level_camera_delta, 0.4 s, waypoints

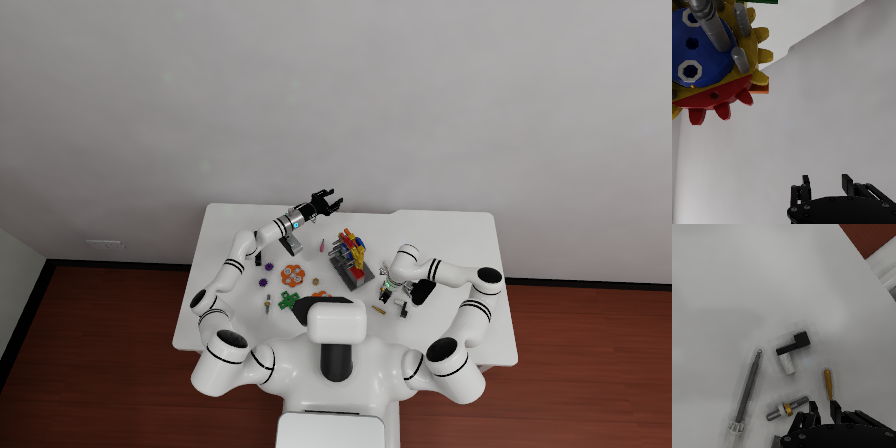R 153 1282 457, -5 100 4, -64 0 -77, 18. L -21 1066 719, 79 12 61, -61 4 79, 42. Camera 1373, -1 87 50, 100 2 0

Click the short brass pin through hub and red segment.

R492541472497486496499 L500500500500500500499
